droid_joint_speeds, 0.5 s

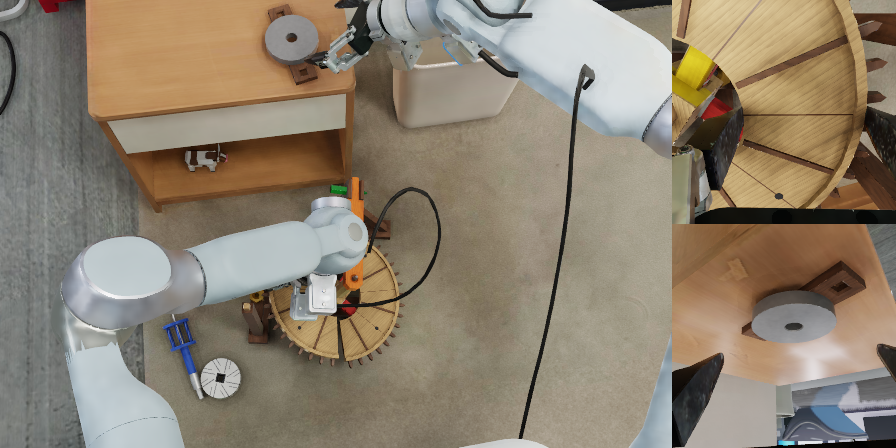R joints 42 61 -85 66 -91 30 25, 713 -25 511, 41 58 -71, -82 57 0, 100. L joints -15 -78 94 -76 25 -21 64, 446 84 142, 6 25 -97, 13 96 26, 74. Camera 97 64 1443, 33 -6 -94, -18 -98 0

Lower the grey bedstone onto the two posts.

[0.00, 0.00, 0.00, 0.00, 0.00, 0.00, 0.00, 0.01, 0.08, 0.06, -0.11, -0.07, 0.00, 0.25, 0.14, 0.68]
